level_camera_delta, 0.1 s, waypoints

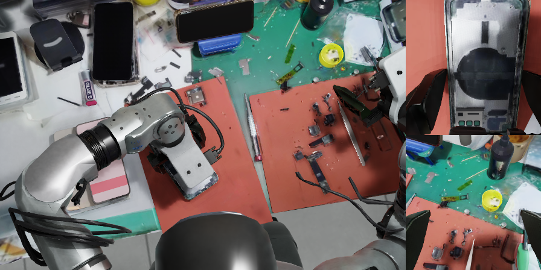R 250 770 229, -45 62 64, 85 7 53, 82. L -38 889 115, 13 96 -25, -83 -3 -56, 70. Camera 910, 0 99 17, 100 0 0

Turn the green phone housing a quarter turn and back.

R500500500 L505493504502477499489
